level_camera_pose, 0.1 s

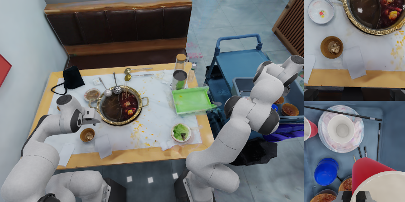R 810 898 688, 19 97 13, -4 -12 99, 3. L -414 902 418, 2 100 0, 99 -2 11, 78. Camera 1258, -2 84 54, 100 2 0
R703724422519597513496488599003 L397726354502600500599498511078

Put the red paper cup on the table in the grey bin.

R705727425521597511495490599000
